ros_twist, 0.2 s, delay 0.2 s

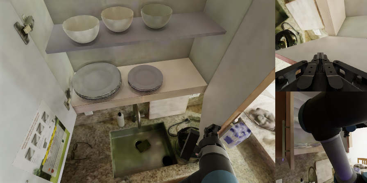R 323 -310 934, 64 -51 -57, 44 -36 82, 1. Camera 147 5 1455, 63 -16 -76, -24 -97 0

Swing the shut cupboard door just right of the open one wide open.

twist: {linear: {x: -0.033, y: -0.048, z: -0.001}, angular: {x: 0.00, y: 0.00, z: 0.02}}
gripper: {position: 0.000}
